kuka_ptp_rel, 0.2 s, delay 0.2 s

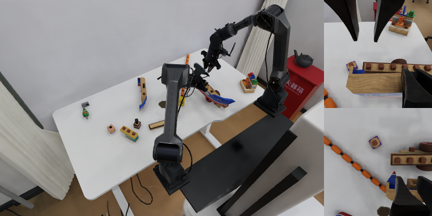R joints 12 110 -62 -4 38 107, 352 -237 177, 11 -1 -99, -99 4 -11, 25. L joints -41 140 -84 76 -40 -40, 292 -167 152, -3 -86 -50, -100 3 0, 12. Camera -257 508 932, 53 -37 -77, -57 -82 0

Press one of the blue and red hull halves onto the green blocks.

R: PTP_REL {A1 0.01, A2 3.09, A3 0.67, A4 -0.35, A5 -3.66, A6 0.39}
R: GRIP(23.6)
L: PTP_REL {A1 0.10, A2 3.14, A3 -1.16, A4 -2.00, A5 -0.65, A6 2.91}
L: GRIP(0.0)
